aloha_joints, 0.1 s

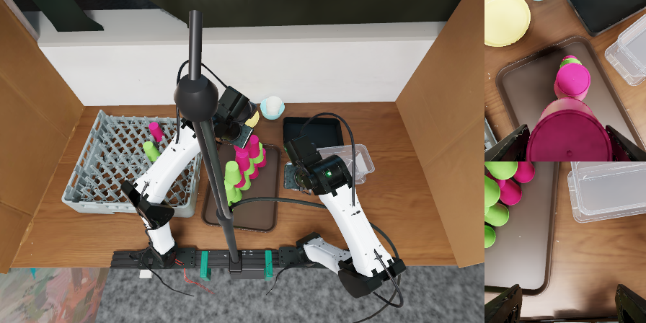R joints 29 60 83 -90 13 29, 182 -198 299, 44 -2 -90, -7 -100 -1, 60. L joints -44 102 123 -77 -4 -8, 319 -24 341, 47 -32 -82, -56 -83 1, 47. Camera -180 -34 1010, 51 1 -86, 0 -100 -2
[-0.763, 1.783, 2.151, -1.343, -0.070, -0.133, 0.53, 0.504, 1.054, 1.454, -1.569, 0.221, 0.507, 0.66]

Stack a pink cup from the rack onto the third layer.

[-0.765, 1.794, 2.145, -1.320, -0.070, -0.135, 0.40, 0.504, 1.054, 1.454, -1.569, 0.221, 0.507, 0.67]
